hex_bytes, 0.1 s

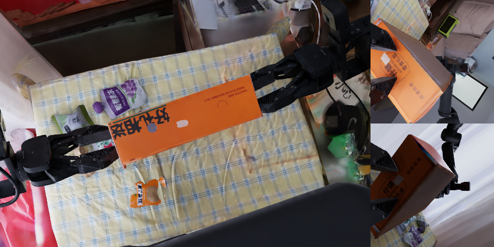R 121 762 200, -90 12 -42, -29 55 78, 45. L -136 762 110, 95 14 28, 31 -56 -77, 45. Camera 935, 0 98 19, 100 0 0

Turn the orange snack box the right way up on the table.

7ED7DD7F081086A8DD9757F780981E7E184B739972
